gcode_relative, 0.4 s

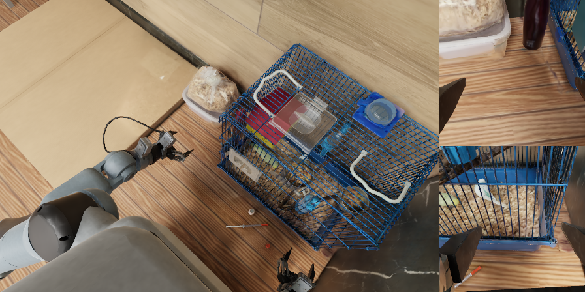R 289 -222 275, 85 8 -52, 9 -100 -2, 80. L 343 364 234, 80 -10 -59, -13 -99 -1, 101. Camera 133 -1 1197, 27 24 -93, 66 -75 0

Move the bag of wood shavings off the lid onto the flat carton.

T1 G91 G1 X-27.7 Y-21.1 Z62.3 A-0.2 B-5.1 C-3.6 S46.0
T2 G91 G1 X97.1 Y39.1 Z31.1 A-0.2 B-3.1 C13.0 S101.4
